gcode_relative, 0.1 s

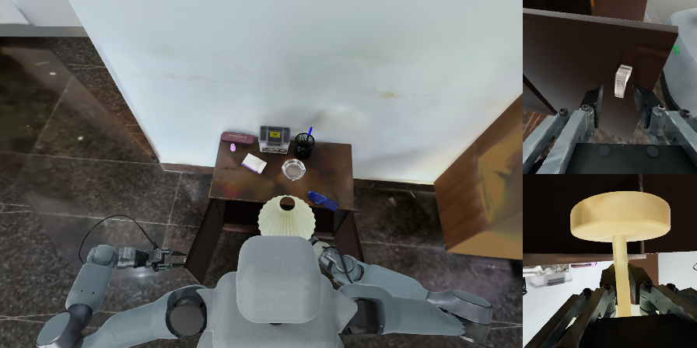R 344 -51 5, 66 68 -32, -73 69 -4, 15. L 226 348 -77, 11 -89 -44, -99 -11 -2, 36. Camera -95 28 1207, 49 1 -87, 1 -100 -1

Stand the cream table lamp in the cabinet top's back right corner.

T1 G91 G1 X11.1 Y-4.8 Z18.9 A-0.1 B0.2 C0.5 S0.0
T2 G91 G1 X0.0 Y0.0 Z0.0 A0.0 B0.0 C0.0 S36.4
